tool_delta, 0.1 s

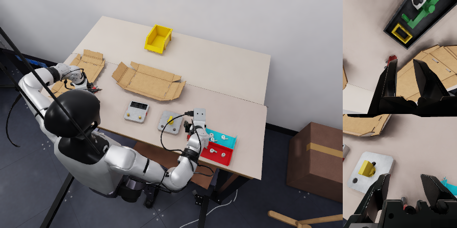R 89 865 458, -14 68 72, 98 18 1, 50. L -418 866 635, -2 99 14, -95 2 -31, 24. Camera 937, 0 86 50, 100 0 0

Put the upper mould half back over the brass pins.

R501496500513500470501 L493490497510505456499
